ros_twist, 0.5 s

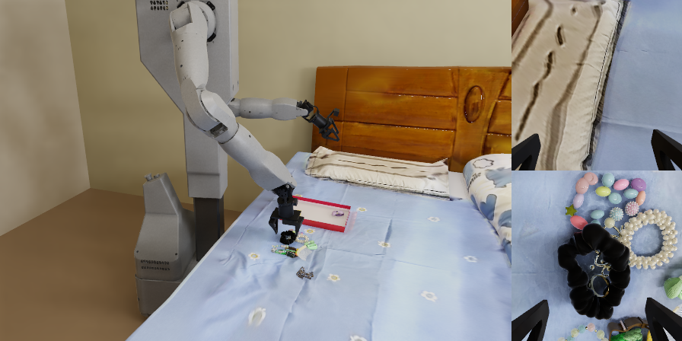R 390 -339 60, 4 18 -98, 98 -22 0, 79. L 597 287 286, 77 7 -63, -3 -99 -15, 89. Base. Camera 463 -1918 893, -12 93 -34, 99 12 0

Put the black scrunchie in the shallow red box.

right_twist: {linear: {x: 0.005, y: 0.022, z: -0.046}, angular: {x: 0.02, y: 0.00, z: 0.00}}
right_gripper: {position: 0.075}
left_twist: {linear: {x: 0.000, y: 0.000, z: 0.000}, angular: {x: 0.00, y: 0.00, z: 0.00}}
left_gripper: {position: 0.089}
cmd_vel: {linear: {x: 0.000, y: 0.000}, angular: {z: 0.000}}
